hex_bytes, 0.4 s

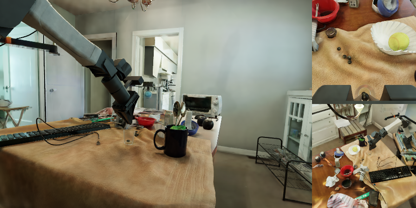R -106 134 625, 41 72 56, 81 0 -59, 11. Camera 235, 0 9 100, 100 -5 0

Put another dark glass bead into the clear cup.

7647F68997FC7A47F6FFF
